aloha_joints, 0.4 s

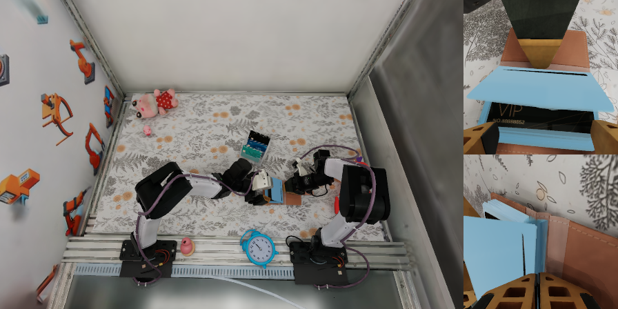R joints -5 99 44 -42 -45 -11, 234 -209 21, -4 71 -71, 2 -71 -71, 0. L joints -54 116 57 19 27 21, 227 -131 32, 5 -82 -56, -100 -7 2, 65. Camera -118 -12 946, 48 2 -87, 2 -100 -1
[-0.950, 2.024, 0.994, 0.335, 0.463, 0.358, 0.70, -0.085, 1.719, 0.762, -0.739, -0.779, -0.186, 0.00]

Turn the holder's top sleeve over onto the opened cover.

[-0.948, 2.032, 1.006, 0.334, 0.480, 0.369, 0.71, -0.100, 1.713, 0.773, -0.771, -0.777, -0.209, 0.15]
